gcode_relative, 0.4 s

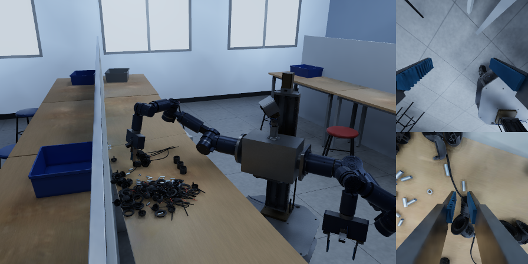R 392 -727 73, 18 -7 -98, -42 -91 -1, 18. L 469 436 -39, 11 2 -99, 2 -100 -2, 92. Base. Head -58 32. Camera 1684 487 871, -81 -48 -34, -51 86 0

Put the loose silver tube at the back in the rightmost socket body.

T1 G91 G1 X9.2 Y-9.0 Z-11.1 A-0.1 B-0.4 C0.2 S18.1
